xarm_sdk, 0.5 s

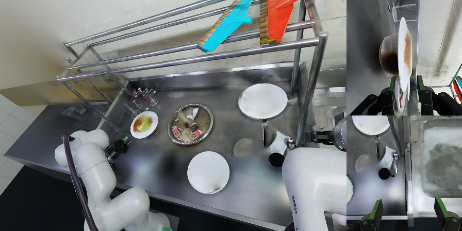R 346 -356 402, 48 1 -88, 2 -100 0, 88. L 448 715 86, 91 -42 -2, -1 -7 100, 38. Camera 0 -205 959, 53 49 -69, 30 -87 -39
right.set_servo_cartesian([346.2, -356.1, 402.4, 179.7, -28.8, 1.5])
right.set_gripper_position(850)
left.set_servo_cartesian([448.2, 715.4, 86.1, 91.3, -3.5, 65.4])
left.set_gripper_position(366)

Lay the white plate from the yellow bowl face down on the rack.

left.set_servo_cartesian([489.8, 698.1, 76.1, 87.5, -3.2, 63.9])
left.set_gripper_position(367)
